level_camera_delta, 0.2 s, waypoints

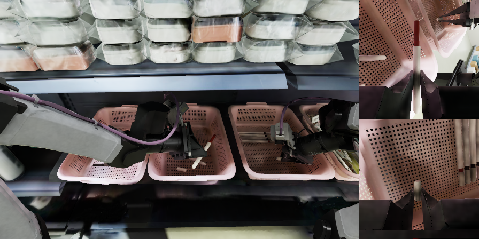R 345 500 377, -49 80 35, 23 -26 94, 11. L 62 427 344, 82 40 40, 56 -69 -46, 11. Camera 532, -1 65 76, 100 1 0

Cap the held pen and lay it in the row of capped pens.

R487489501503506506489 L494488502502501499489
